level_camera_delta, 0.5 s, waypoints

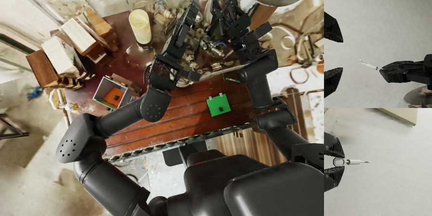R 197 388 422, -63 -25 73, 77 -30 56, 17. L 88 332 324, 39 -14 91, -25 93 25, 49. Camera 700, -1 100 0, 100 1 0

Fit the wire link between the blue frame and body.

R473475454480509491483 L501501500500500500501
